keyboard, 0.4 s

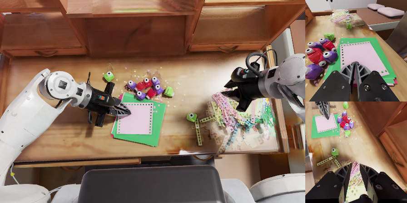R 234 723 210, -41 90 16, 36 0 93, 20. L -89 815 159, 73 66 -18, -25 1 -97, 0. Camera 832, 0 97 23, 100 0 0

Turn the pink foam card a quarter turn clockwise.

R> a40 f11 s2 i1 q7 j4 x1
